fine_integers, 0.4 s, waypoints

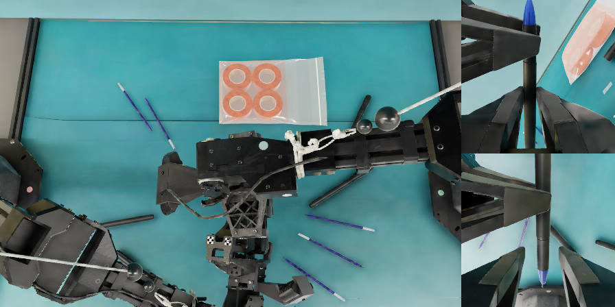R -23 -48 128, 2 -38 -93, 100 4 1, 26. L -32 -14 104, 99 -9 8, 3 -47 -88, 9. Camera -167 7 801, 30 0 -95, 1 -100 0
-2327,-4750,12781,19675,20381,-3719,2598,-3167,-1449,10390,-14625,9680,-16712,868

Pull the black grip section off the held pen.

-2302,-4749,12839,19675,20381,-3719,0,-3171,-1450,10389,-14646,9683,-16720,0
